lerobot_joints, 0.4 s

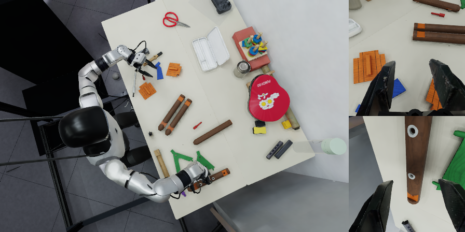R joints -94 -63 109 27 -66 -50 28, 345 -332 64, 28 -46 -84, -3 87 -49, 53. L joints 1 64 16 6 -42 12 -64, 288 252 122, 60 -71 -37, -76 -65 0, 42. Camera 240 -160 1040, 7 17 -98, 93 -37 0
{"right_j1.pos": -93.8, "right_j2.pos": -63.0, "right_j3.pos": 109.5, "right_j4.pos": 27.4, "right_j5.pos": -65.5, "right_j6.pos": -50.3, "right_j7.pos": 28.0, "right_grip.pos": 65, "left_j1.pos": 1.4, "left_j2.pos": 63.8, "left_j3.pos": 16.0, "left_j4.pos": 6.1, "left_j5.pos": -42.5, "left_j6.pos": 12.0, "left_j7.pos": -63.9, "left_grip.pos": 50}

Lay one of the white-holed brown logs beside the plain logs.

{"right_j1.pos": -93.3, "right_j2.pos": -62.8, "right_j3.pos": 109.7, "right_j4.pos": 27.7, "right_j5.pos": -66.0, "right_j6.pos": -49.9, "right_j7.pos": 28.0, "right_grip.pos": 66, "left_j1.pos": 1.4, "left_j2.pos": 63.8, "left_j3.pos": 16.0, "left_j4.pos": 6.1, "left_j5.pos": -42.5, "left_j6.pos": 12.0, "left_j7.pos": -63.9, "left_grip.pos": 52}
